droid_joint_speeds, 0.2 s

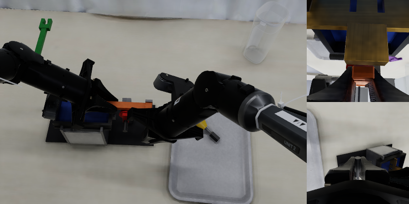R joints 19 101 -62 36 45 9, 257 -14 127, -2 50 -87, -3 87 50, 11. L joints -10 108 -61 -62 56 -61, 327 81 126, 3 -74 -67, 100 4 0, 16. Camera -15 -45 743, 50 4 -86, 8 -100 0

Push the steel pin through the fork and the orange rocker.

[0.00, -0.01, 0.01, 0.00, 0.00, -0.01, 1.00, 0.00, 0.00, 0.00, 0.00, 0.00, 0.00, 1.00]
